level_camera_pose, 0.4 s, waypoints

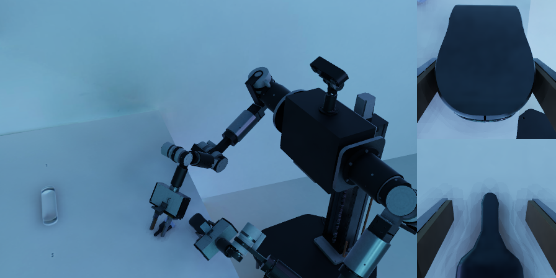R -191 1234 1197, -37 81 -46, -78 0 63, 49. L -15 1213 1183, -33 46 83, 74 -42 53, 56. Base. Camera 1255, 0 56 83, 100 0 0
R452808549463581454422500563049 L496803546467546583574458553056 B500500500

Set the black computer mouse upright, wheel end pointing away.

R453808551464581454423501563074 L496802546467545583573456553050
